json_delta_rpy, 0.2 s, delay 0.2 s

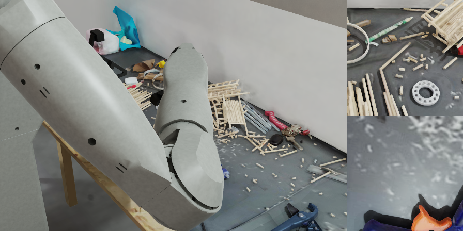R 441 -128 95, -1 1 -100, 98 20 -1, 23. L 450 233 163, 94 -2 -34, -2 -100 1, 89. Camera -136 -877 703, 51 70 -49, 81 -59 0

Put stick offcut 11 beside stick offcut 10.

{"right": {"position": {"x": 19.6, "y": -11.9, "z": -2.7}, "rotation": {"roll": 0.2, "pitch": 0.8, "yaw": -0.5}, "grip": 0.27}}
